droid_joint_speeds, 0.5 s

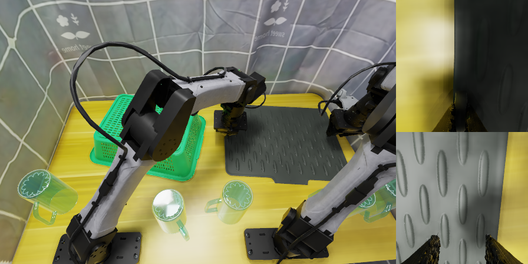R joints -40 114 84 -54 -5 -35, 311 -474 53, 14 -1 -99, -9 -100 0, 39. L joints -48 137 114 -61 -6 -43, 341 -120 20, 14 -1 -99, -8 -100 -1, 9. Camera -67 3 592, 59 -3 -81, -3 -100 2

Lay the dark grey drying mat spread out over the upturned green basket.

[0.00, 0.00, 0.00, 0.00, 0.00, 0.00, 0.58, 0.03, -0.07, -0.11, 0.04, 0.00, 0.03, 0.97]
